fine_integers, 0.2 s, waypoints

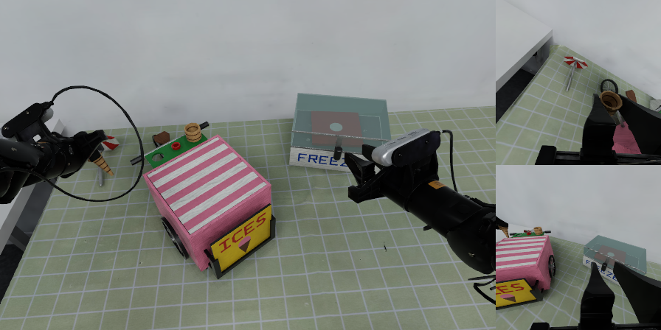R 392 -165 192, 85 45 -26, 47 -88 0, 33. L 450 337 166, 76 0 -64, 31 -88 37, 31. Camera 17 9 606, 66 3 -75, 0 -100 -5
39184,-16482,19210,-22172,-5470,-16987,3336,45029,33682,16553,25898,6563,12023,3145

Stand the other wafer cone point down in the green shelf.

39177,-16485,19196,-22184,-5476,-16993,3366,45861,31461,20751,25512,5963,15130,2752
